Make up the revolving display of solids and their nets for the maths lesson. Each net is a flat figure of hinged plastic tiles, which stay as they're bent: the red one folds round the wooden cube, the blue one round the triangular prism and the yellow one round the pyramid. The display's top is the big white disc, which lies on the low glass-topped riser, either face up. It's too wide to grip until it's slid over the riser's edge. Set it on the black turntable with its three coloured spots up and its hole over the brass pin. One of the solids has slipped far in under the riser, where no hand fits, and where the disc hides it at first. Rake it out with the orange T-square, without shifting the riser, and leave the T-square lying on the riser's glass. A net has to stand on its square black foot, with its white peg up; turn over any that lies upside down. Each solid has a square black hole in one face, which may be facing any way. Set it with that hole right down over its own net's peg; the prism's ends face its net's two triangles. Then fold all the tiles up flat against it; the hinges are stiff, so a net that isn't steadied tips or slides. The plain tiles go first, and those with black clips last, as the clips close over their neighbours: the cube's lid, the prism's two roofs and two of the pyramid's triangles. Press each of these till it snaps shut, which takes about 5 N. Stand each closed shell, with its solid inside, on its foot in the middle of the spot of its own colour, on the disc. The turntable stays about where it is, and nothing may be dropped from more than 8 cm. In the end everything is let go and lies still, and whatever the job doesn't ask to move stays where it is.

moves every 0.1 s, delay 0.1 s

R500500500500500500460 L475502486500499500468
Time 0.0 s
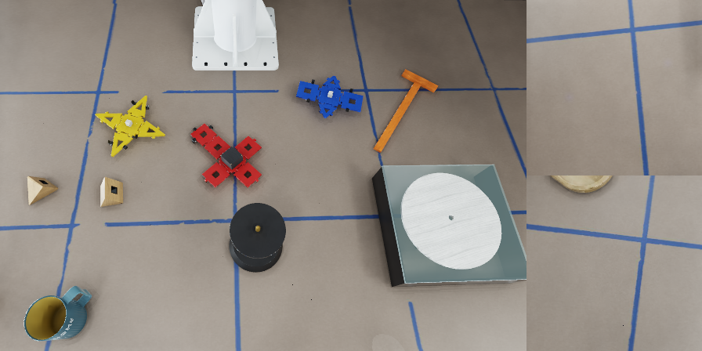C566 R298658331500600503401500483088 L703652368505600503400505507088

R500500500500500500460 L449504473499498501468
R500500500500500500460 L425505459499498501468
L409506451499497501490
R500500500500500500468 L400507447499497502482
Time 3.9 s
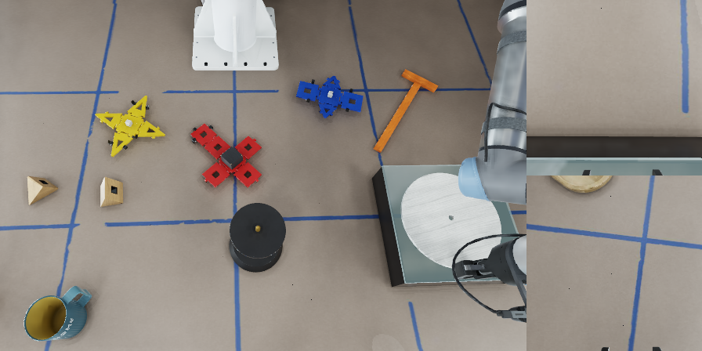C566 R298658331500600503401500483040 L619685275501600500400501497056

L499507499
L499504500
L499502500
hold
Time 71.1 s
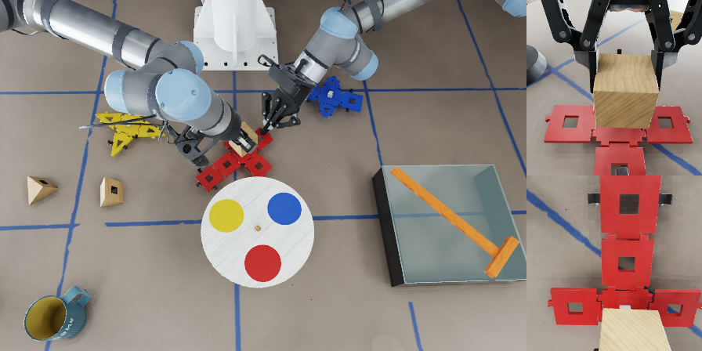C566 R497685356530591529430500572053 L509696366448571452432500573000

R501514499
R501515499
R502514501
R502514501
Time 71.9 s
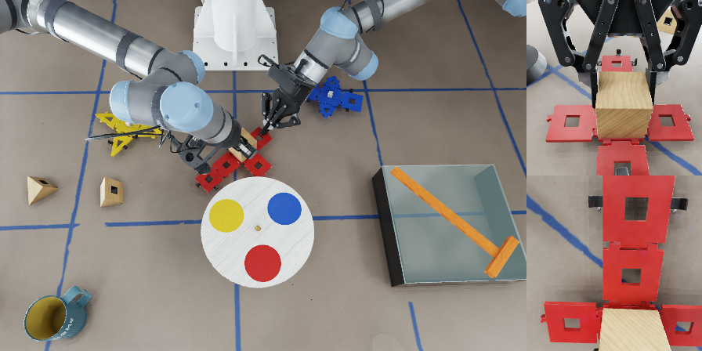C566 R497691355529591530428500570053 L509696366448571452432500573000

hold
hold
hold
hold
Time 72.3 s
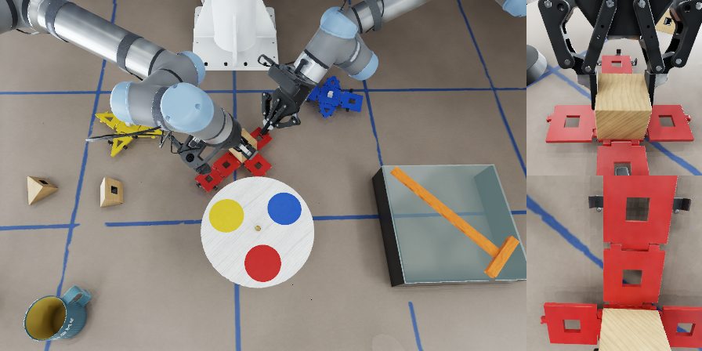C566 R497692355529591530428500570053 L509696366448571452432500573000

R501500501
hold
hold
hold
hold
R499501500
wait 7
R500502500
hold
hold
hold
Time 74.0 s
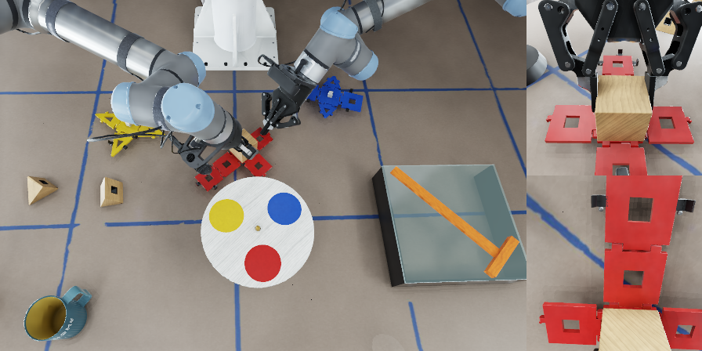C566 R497692356529591530428500570053 L510696366448571452432500573000

hold
L506496505
L512493511
L521497519
L527503527
L525516525
L520526521
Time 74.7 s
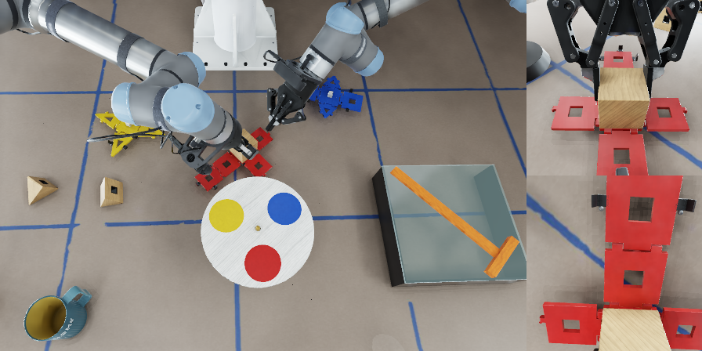C566 R497692356530591530428500570053 L514695369449571452432500573000

L512528513
L507529507
L503521503
L501513501
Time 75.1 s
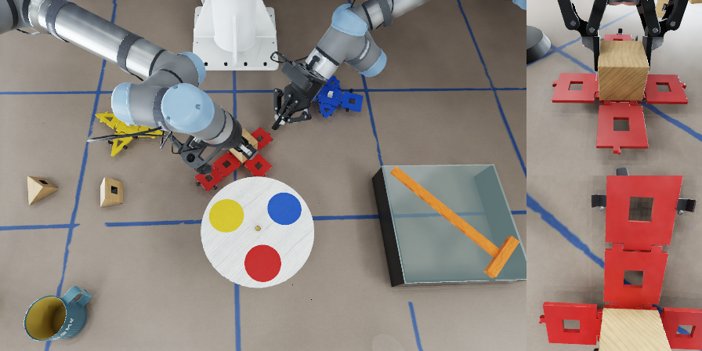C566 R497692356530591530428500570053 L518701373448571451432500573000

L499507501
L499504501
L499502501
hold
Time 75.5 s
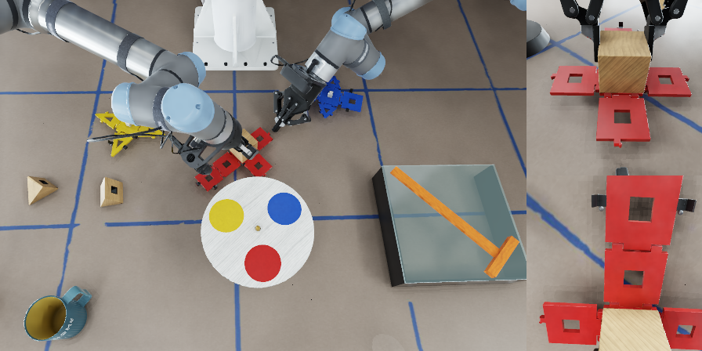C566 R497692356530591530428500570053 L518703373448571451432500573000

L500502500
L500503500
L500503500
L500502500
hold
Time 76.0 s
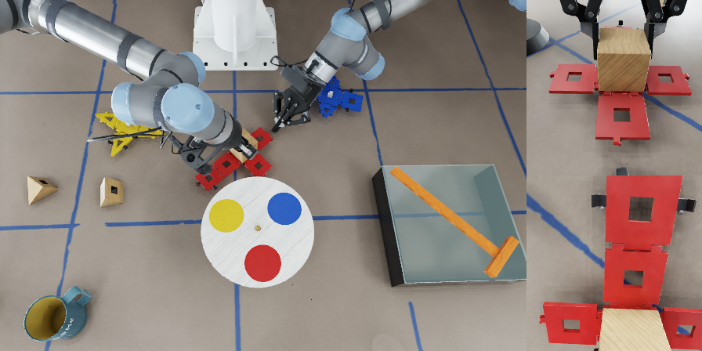C566 R497692356530591530428500570053 L518704373448571451432500573000

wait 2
L500501500
L500503500
L500503500
L500502500
hold
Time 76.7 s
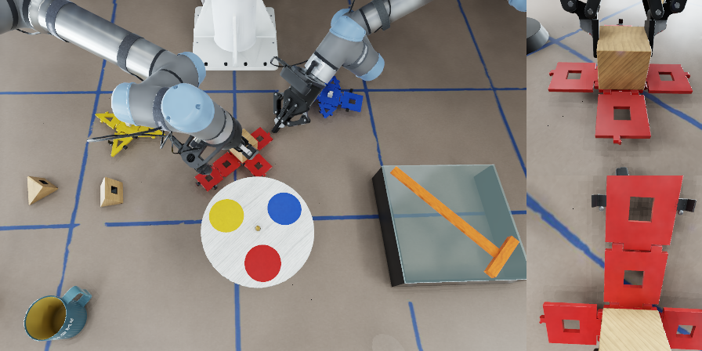C566 R497692356530591530428500570053 L518705373448571451432500573000

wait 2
L500501500
L500502500
L500502500
L500502500
hold
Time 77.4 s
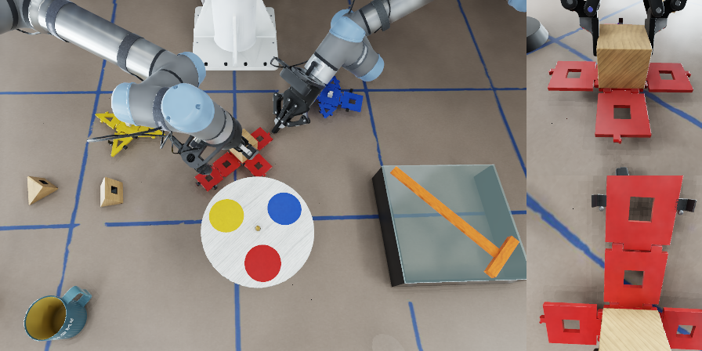C566 R497692356530591530428500570053 L518705373448571451432500573000

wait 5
L497499497
L493497493
L487497488
L483497483
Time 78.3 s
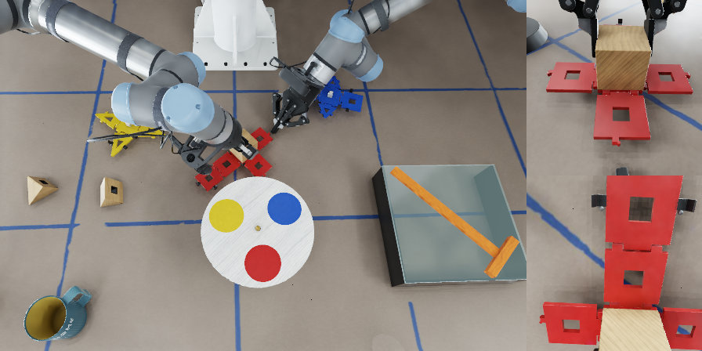C566 R497692356530591530428500570053 L517705373448570451432500573000

L485490485
L489483488
L491476490
L491470491
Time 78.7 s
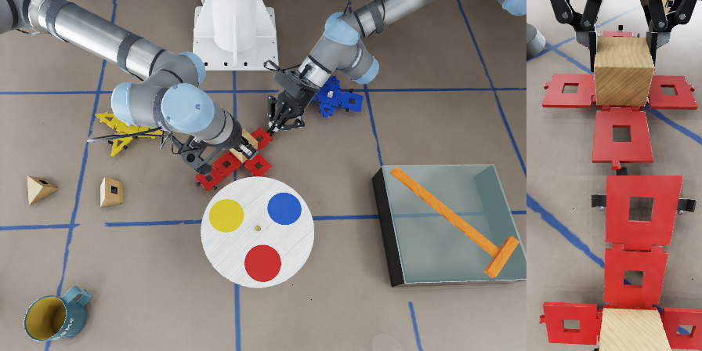C566 R497692356530591530428500570053 L513703370449571452432500573000

L489468489
L488469487
L485472484
L482474482
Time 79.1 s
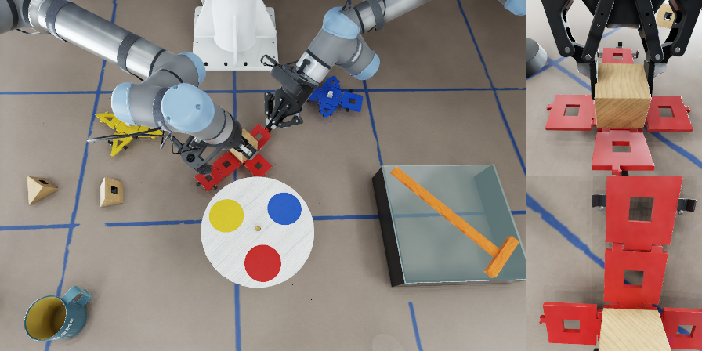C566 R497692356530591530428500570053 L511697367449571452432500573000

L480479481
L480483480
L484488485
L489492489
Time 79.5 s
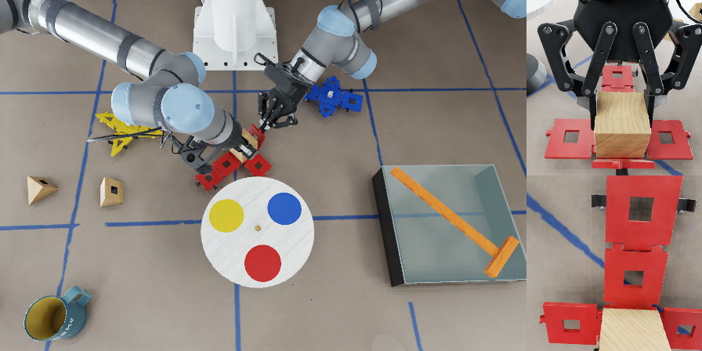C566 R497692356530591530428500570053 L506692363448571452432500573000

L495496493
L498498496
L499499497
hold
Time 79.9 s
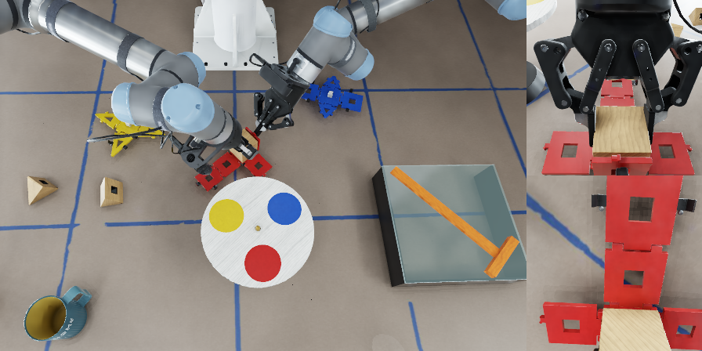C566 R497692356530591530428500570053 L504690361448571452432500573000

hold
hold
hold
hold
L502505503500500500540
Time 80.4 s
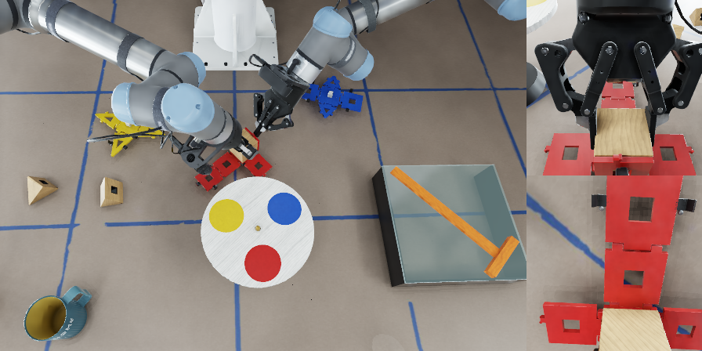C566 R497692356530591530428500570053 L504690361448571452432500573000

L504509504500500500540
L506514506500500500540
L508517508500500500540
L505525506500500500540
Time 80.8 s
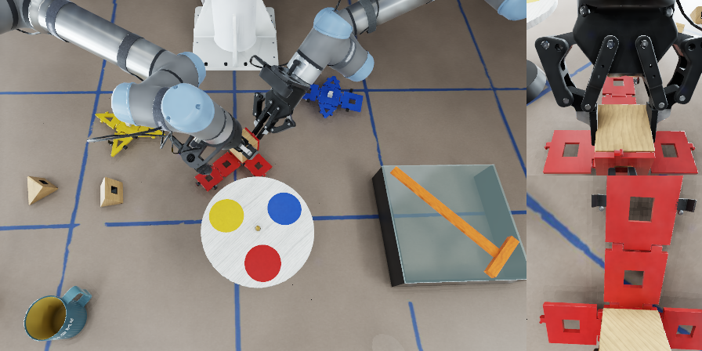C566 R497692356530591530428500570053 L505692361448571451432500573022

L503532504500500500540
L499536500500500500540
L495538498500500501540
L494532497500500501537
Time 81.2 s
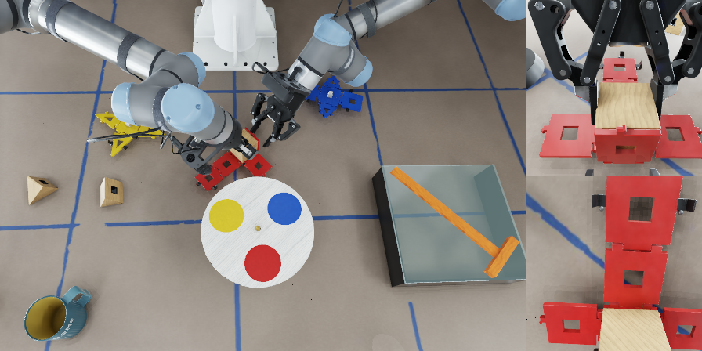C566 R497692356530591530428500570053 L506699362449571451432501573059

L494526498500500501522
L493517496501500500510
L491510494501500500508
L488505491
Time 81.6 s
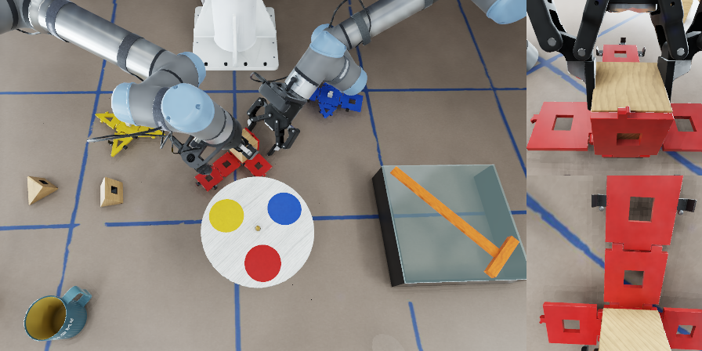C566 R497692356530591530428500570053 L505705361448571451432500573087

L485502488
L487499488
L489498490
L491494493499500502500
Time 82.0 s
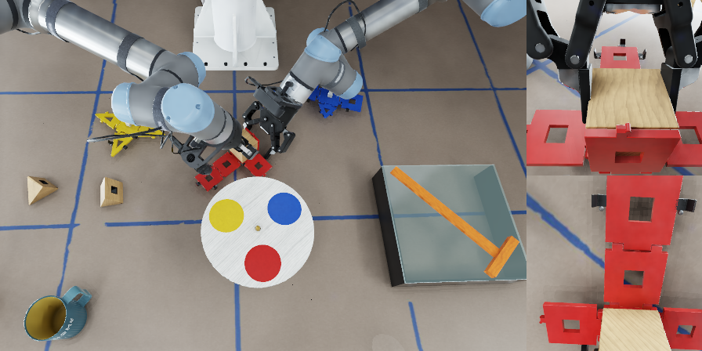C566 R497692356530591530428500570053 L502706358448571452432500573088

L494491495497500503500
L495488496496500505500
L496485496495500506500
L495482496494500507500
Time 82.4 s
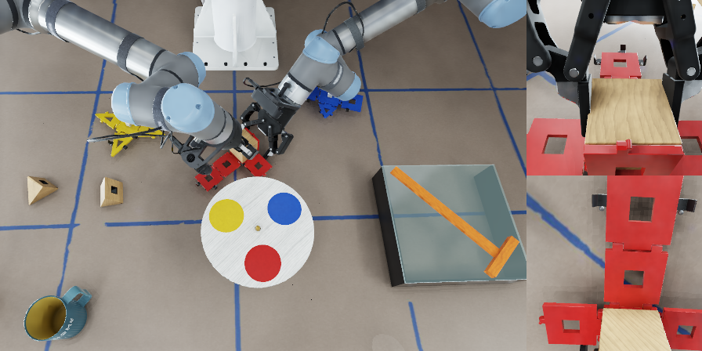C566 R497692355530591530428500570053 L501705357447570451432500573088

L494480497494500507500
L495484498495500505500
L496488499496500504500
L497492500498500502500
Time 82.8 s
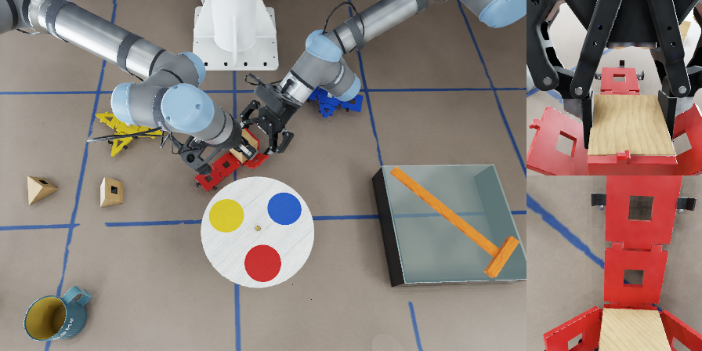C566 R497692355530591530428500570053 L500702356444565448432500573088

L498495500
L499497501
L499497501
L499498501
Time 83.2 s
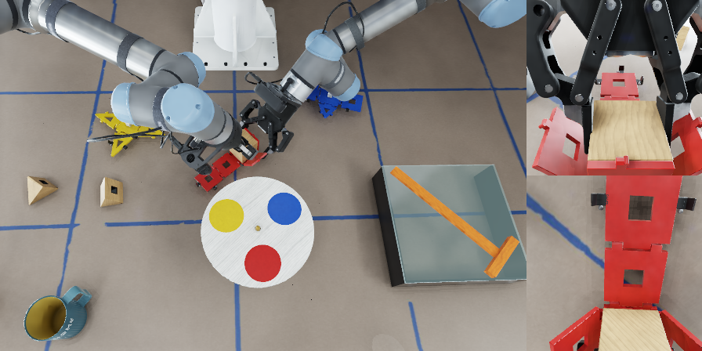C566 R497692355530591530428500570053 L499700356444564447432500573088

L499498501
hold
hold
hold
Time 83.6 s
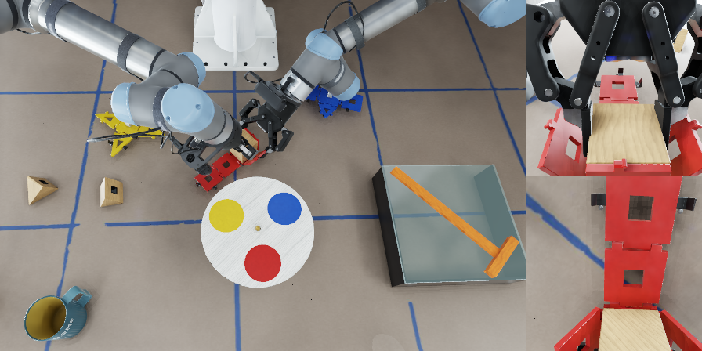C566 R497692355530591530428500570053 L499700356443563447432500573088

hold
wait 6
R500500501501500500514
R500500501501500500507
R500500501501500500507
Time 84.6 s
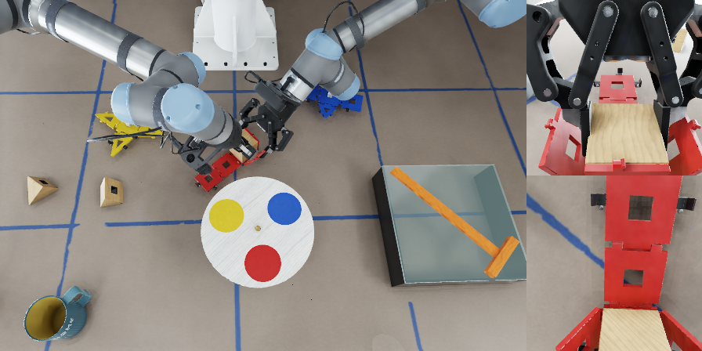C566 R497692355530591530428500570053 L499700356443563447432500573088

R500500501501500500507
R497489496
R494478493
R490468489
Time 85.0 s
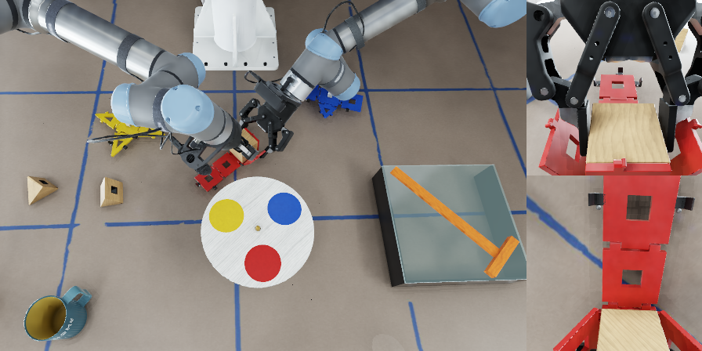C566 R497692356529590531428499570059 L499700356443563447432500573088

R487462485
R479455480499503500500
R473450475499505500500
R477459479499505500500
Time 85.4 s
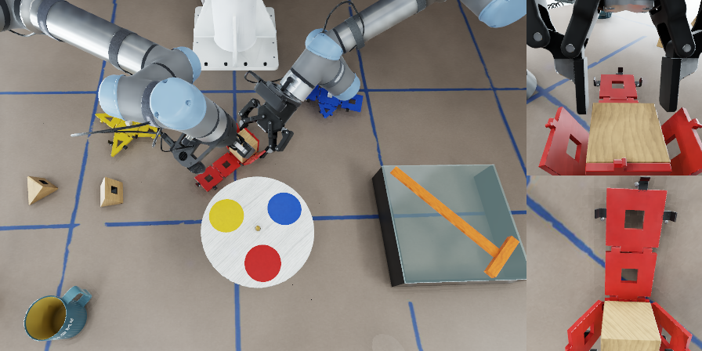C566 R494683352530590531429499570059 L499700356443563447432500573088

R483471485500504500500
R489483491
R494491495
R497495497
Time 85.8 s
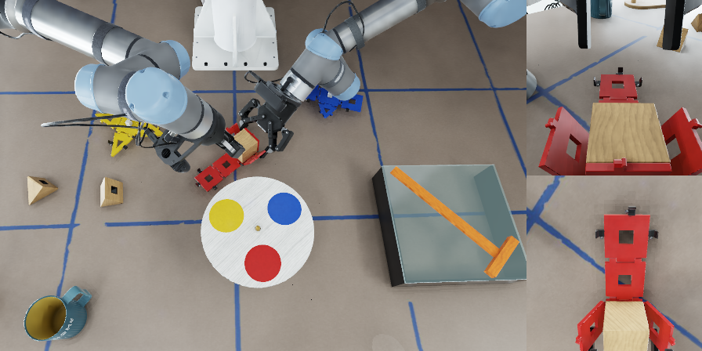C566 R489676349531590530431500573059 L499700356443563447432500573088

R498497498
R499498499
hold
hold
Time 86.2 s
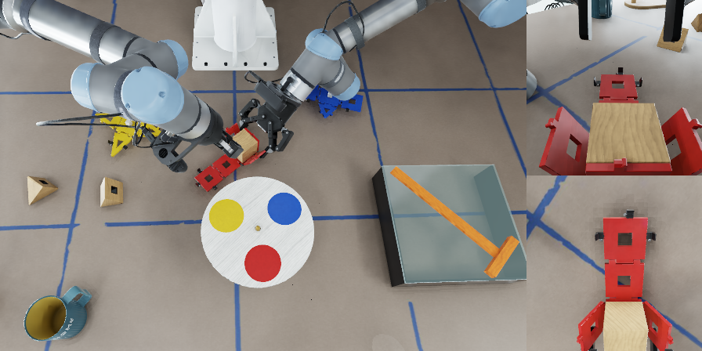C566 R489675348531590529432500573059 L499700356443563447432500573088

hold
R501500500500500500460 L500500500500500501460
R501501500500500500460 L500500500500500500460
R501501500500500500460 L500500500500500500460
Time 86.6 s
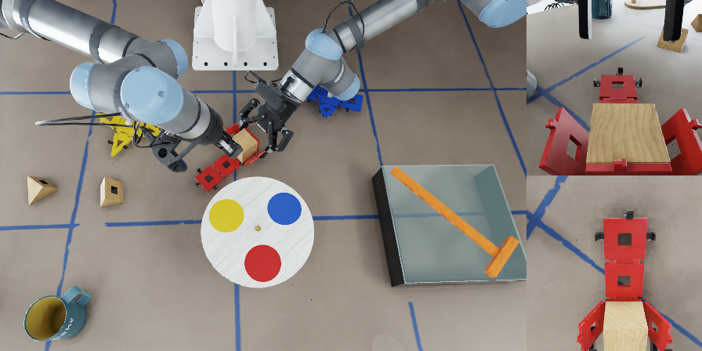C566 R489675348531590529432500573059 L499700356443563447432500573088

hold
R501501500500500500460 L500501500500500500460
R501500500499500500471 L500501500500500500460
R501500500499500500481 L500501500500500500460
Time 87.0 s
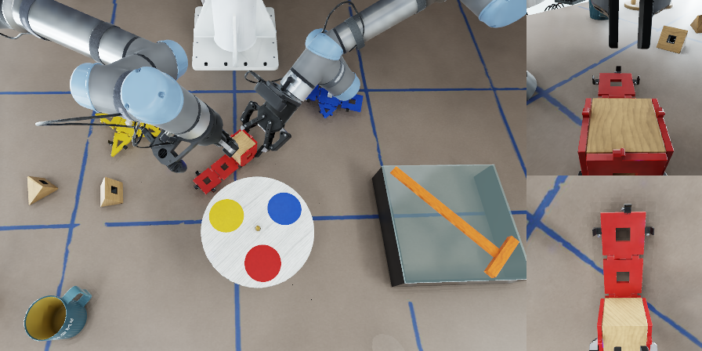C566 R489675348531590529432499573019 L499700356443563447432500573063

R501499501500500500481 L500501500500500500460
R501499501500499500494
R501499501
hold
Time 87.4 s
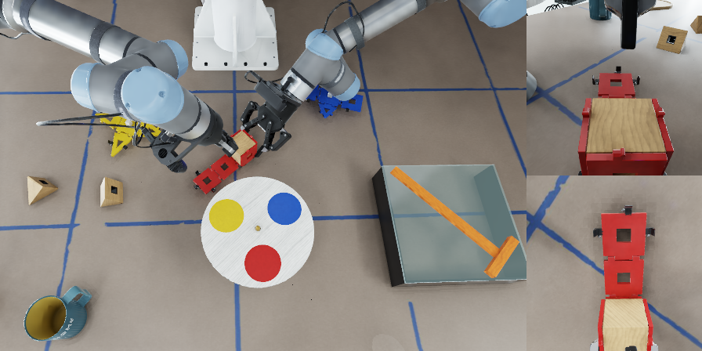C566 R489675348531591529432500573000 L499700356443563447432500573063

hold
hold
hold
hold
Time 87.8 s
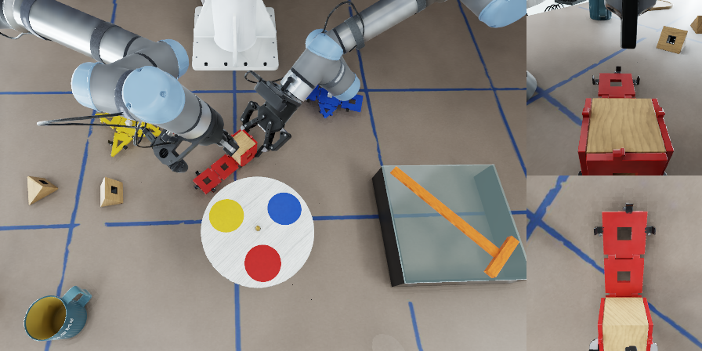C566 R489675348531591529431500573000 L499700356443563447432500573063

R481512482502500498500 L500501500500500500514
R463524465504500495500 L500501500500500500512
R446536447507500493500 L498498497500499500512
R433544436508500492500 L495494495499499500512
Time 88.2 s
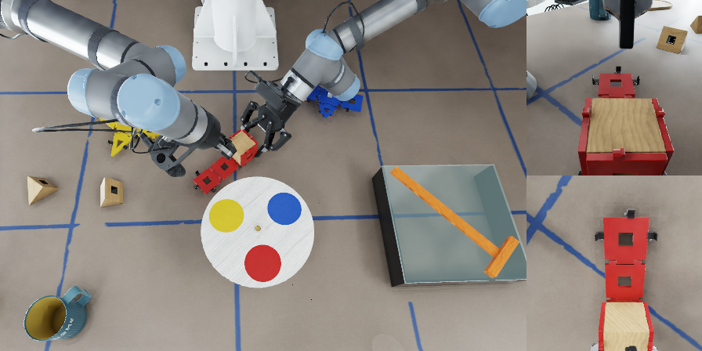C566 R486677345532590531431500572000 L499700356443563447432500573064

R426548430509500491500 L493491492499499501511
R423549428509500490500 L490487490
R442556448507500493500 L492488491
R465560468505500495500 L494490494
